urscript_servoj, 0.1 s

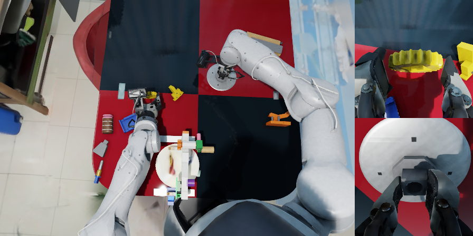R joints 153 37 -155 -58 -24 -22 73, 454 -462 23, 0 0 -100, 45 -89 0, 29. L joints 26 -88 -2 -56 15 20 -6, 565 -133 82, 68 -53 -50, -56 -82 12, 64. Camera 253 -33 994, 17 -14 -97, -64 -77 0
servoj([2.6620, 0.6474, -2.7081, -1.0045, -0.4184, -0.3818, 1.2689]) # right
rq_move(193) # right
servoj([0.4542, -1.5431, -0.0288, -0.9729, 0.2620, 0.3457, -0.1041]) # left
rq_move(119) # left

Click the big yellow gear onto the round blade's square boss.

rq_move(255) # right
servoj([0.5057, -1.4574, -0.1091, -1.1020, 0.1833, 0.4258, -0.0990]) # left
rq_move(205) # left
